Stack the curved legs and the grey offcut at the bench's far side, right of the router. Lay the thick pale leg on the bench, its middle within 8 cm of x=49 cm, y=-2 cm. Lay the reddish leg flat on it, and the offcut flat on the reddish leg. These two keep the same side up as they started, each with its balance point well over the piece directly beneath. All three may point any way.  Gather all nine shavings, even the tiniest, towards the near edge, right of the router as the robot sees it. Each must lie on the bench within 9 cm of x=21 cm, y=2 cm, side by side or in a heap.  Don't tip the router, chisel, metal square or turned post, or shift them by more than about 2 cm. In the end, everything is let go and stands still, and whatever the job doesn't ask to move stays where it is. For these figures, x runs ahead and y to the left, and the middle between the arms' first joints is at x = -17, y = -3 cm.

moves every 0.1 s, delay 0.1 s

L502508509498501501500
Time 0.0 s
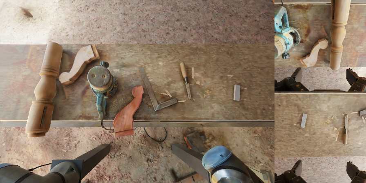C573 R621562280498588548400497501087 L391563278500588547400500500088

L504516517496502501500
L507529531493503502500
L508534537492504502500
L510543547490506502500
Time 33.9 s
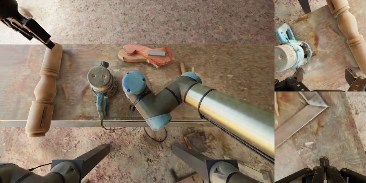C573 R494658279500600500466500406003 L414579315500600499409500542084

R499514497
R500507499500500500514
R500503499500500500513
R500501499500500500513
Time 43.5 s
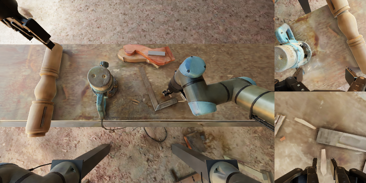C573 R544661294500600499416500446029 L414579315500600499409500542084

R500505499
R500503499
hold
hold
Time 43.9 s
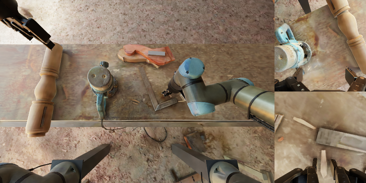C573 R544663294500600499416500447029 L414579315500600499409500542084

hold
R500501500500500500471
R500501500500500500471
R500500500500500500473
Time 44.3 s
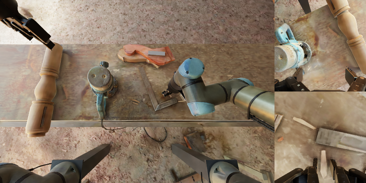C573 R543663294500600499416500446011 L414579315500600499409500542084

R500500500500500500490
R500500500500500500490
R500499500500500500490
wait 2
R500493500
R500487500
R500480501
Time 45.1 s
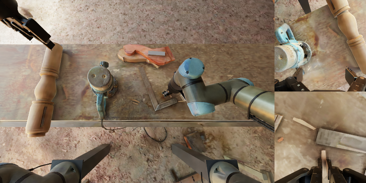C573 R544662293500600499416499446011 L414579315500600499409500542084

R500477501
R500484501
R500492500
hold
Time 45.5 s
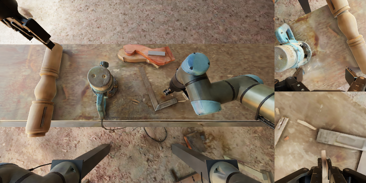C573 R544656294500600499416500446011 L414579315500600499409500542084

hold
R491494497
R482489493
R466488487
R457492483
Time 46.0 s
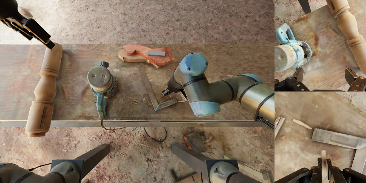C573 R540654292500600499416500446011 L414579315500600499409500542084

R445496479
R440498476
R436500475
R436501474
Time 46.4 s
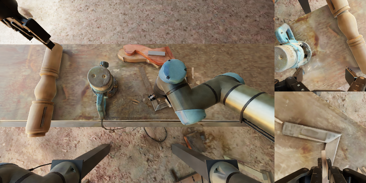C573 R520652284500600499416500446011 L414579315500600499409500542084

R439505475
R441508476
R451513480
R459515483
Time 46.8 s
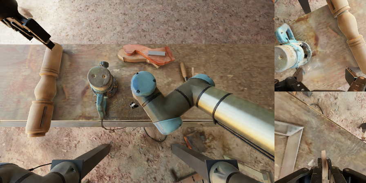C573 R499654275500600499416500446011 L414579315500600499409500542084

R475518490
R484518494
R495516499
R498513499
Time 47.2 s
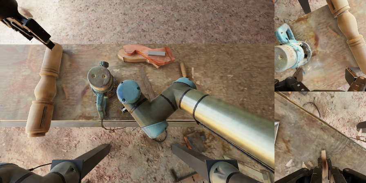C573 R490660272500600499416500446011 L414579315500600499409500542084

R500507500500500500514
R500504500500500500513
R500501500500500500513
hold
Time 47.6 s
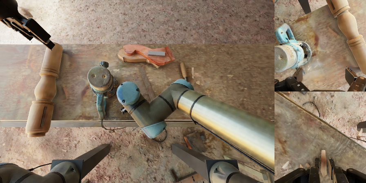C573 R489662272500600499416500446023 L414579315500600499409500542084

hold
hold
R502489501
R504478501
R520470503500496500500
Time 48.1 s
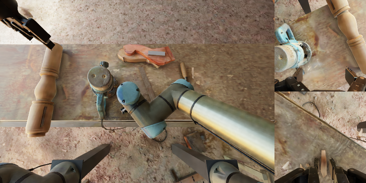C573 R490661271500600499416500446024 L414579315500600499409500542084

R535471506501492500500
R556478508500481500500
R565483509500472500500
R573491510500466500500
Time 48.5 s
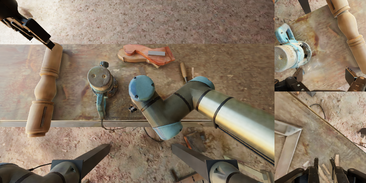C573 R503652273500600500424500435024 L414579315500600499409500542084

R573494510500465501500
R574497510500465501500
R573498510500465500500
R573500510501466500500
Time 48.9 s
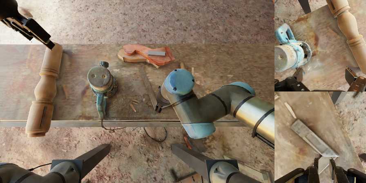C573 R533650277500600499465499406024 L414579315500600499409500542084

R572501510501466500500
R565503509500470500500
R556504508500473500500
R539510506500482500500
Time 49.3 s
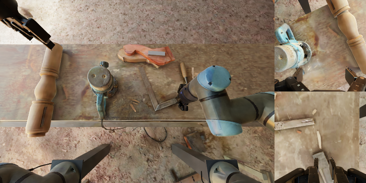C573 R554651280501600500499500400024 L414579315500600499409500542084

R528513504500488501500
R512511502500496501500
R506505501
hold
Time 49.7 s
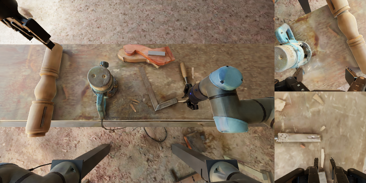C573 R563655281500600500513500401024 L414579315500600499409500542084

hold
hold
R500508501
R500517501
R500520500
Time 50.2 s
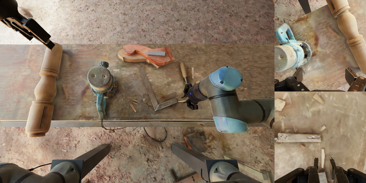C573 R564656281500600500513500401024 L414579315500600499409500542084

R500517500
R500511500
R500509500
R500506500
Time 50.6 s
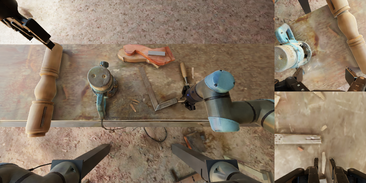C573 R564662281500600500513500401024 L414579315500600499409500542084

R500505500
R500503500
hold
hold
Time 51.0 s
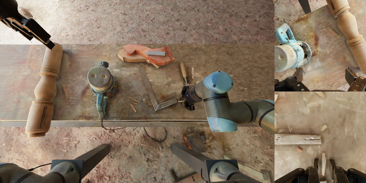C573 R564663281500600500513500401024 L414579315500600499409500542084

hold
R500500500500500500476
R500500500500500500476
R500500500500500500478
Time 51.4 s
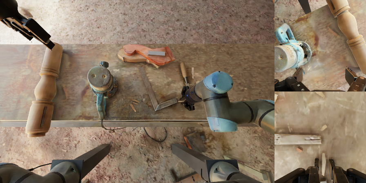C573 R563663281500600500513500401014 L414579315500600499409500542084

R500500500500500500494
R500500500500500500494
R500500500500500500494
R500499500
hold
R500493500
R500488500
R500480501
